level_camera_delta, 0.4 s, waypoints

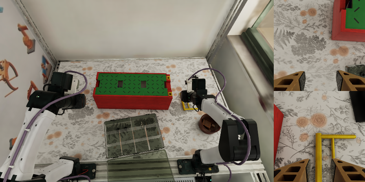R 298 795 491, -3 78 62, 100 0 5, 26. L -271 640 357, -2 87 48, 100 0 5, 40. Camera 879, 1 84 54, 100 -1 0

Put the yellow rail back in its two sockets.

R497518501500500500500 L500500500500500500501
